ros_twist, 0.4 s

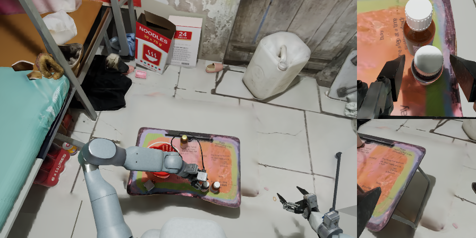R 303 -457 289, 76 31 -57, 37 -93 -1, 101. L 344 -112 103, -10 -64 -76, -98 17 -1, 52. Camera 57 42 1304, 49 2 -87, 8 -100 2

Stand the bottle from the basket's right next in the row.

right_twist: {linear: {x: 0.000, y: 0.000, z: 0.000}, angular: {x: 0.00, y: 0.00, z: 0.00}}
right_gripper: {position: 0.101}
left_twist: {linear: {x: -0.001, y: -0.001, z: 0.060}, angular: {x: 0.00, y: 0.00, z: 0.00}}
left_gripper: {position: 0.052}
